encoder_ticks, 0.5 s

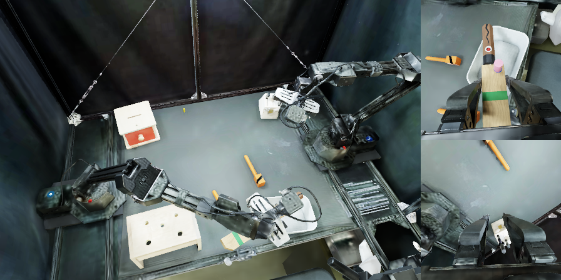R joints -9 -34 34 -3 77 -64, 49 -248 210, 8 19 -98, 55 81 20, 23. L joints -35 48 -48 38 73 -57, -250 -106 118, 33 -56 -76, -93 -32 -17, 42. Camera -510 150 905, 60 -13 -79, -22 -97 -1
1940,1667,2439,2015,2924,1319,23,1653,2599,1498,2481,2882,1400,42

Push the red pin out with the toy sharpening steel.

1884,1666,2456,1882,2942,1402,24,1653,2602,1498,2481,2882,1400,25
